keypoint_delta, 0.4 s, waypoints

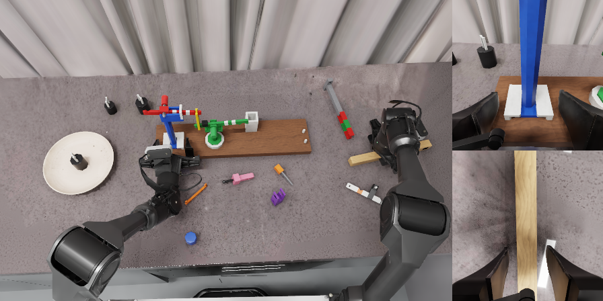R 447 835 408, 26 96 8, 23 2 -97, 46. L -156 813 431, -4 34 94, 100 -1 5, 77. Camera 852, 0 89 45, 100 0 0

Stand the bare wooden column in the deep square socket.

R499498499502498503501500503 L500499500504502500495503499
